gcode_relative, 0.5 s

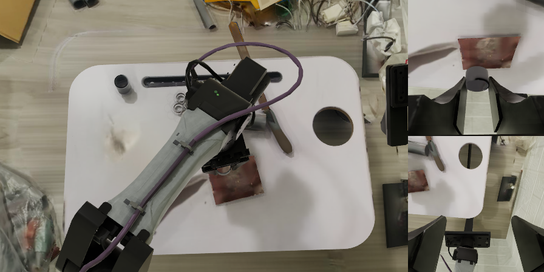R 278 -292 301, 47 1 -88, 2 -100 0, 87. L 285 -29 77, 2 -2 -100, 13 -99 3, 29. Camera 119 23 930, 25 -3 -97, -10 -99 0

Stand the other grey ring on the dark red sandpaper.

T2 G91 G1 X-2.6 Y-6.3 Z-8.9 A-0.1 B0.1 C-1.5 S16.5
